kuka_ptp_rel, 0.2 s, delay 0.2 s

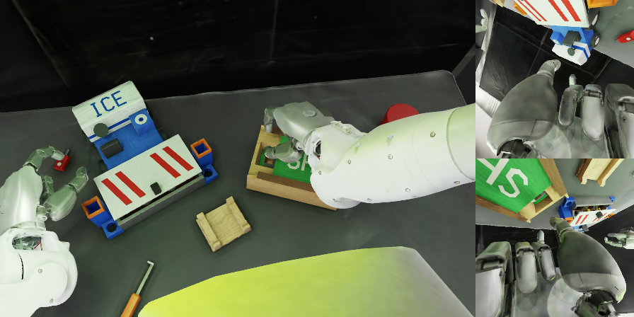R joints 119 -15 -67 99 -35 -45 -22, 519 -78 126, 24 29 -93, -95 24 -18, 29, tips -47 -75 199, -45 -111 198, -25 -78 96, -5 -80 91, 14 -87 81. L joints 101 -70 -47 109 -65 -59 -29, 502 297 166, 68 -39 -62, 61 77 19, 37, tips -49 72 197, -47 117 197, -26 76 99, -5 79 94, 13 84 83. Camera 167 43 784, 44 -7 -90, -16 -99 0

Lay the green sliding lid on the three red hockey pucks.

R: PTP_REL {A1 -0.47, A2 -7.45, A3 0.65, A4 -1.32, A5 7.04, A6 5.28, A7 -0.04}
R: GRIP(30.6)
L: GRIP(39.5)
